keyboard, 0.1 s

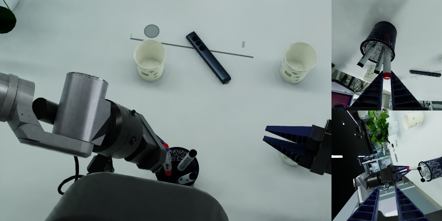R 185 875 286, -91 13 40, 3 97 -25, 31. L -3 986 292, 43 90 6, -51 18 84, 16. Camera 1140, 0 94 35, 100 0 0

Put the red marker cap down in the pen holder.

L> f4 x16
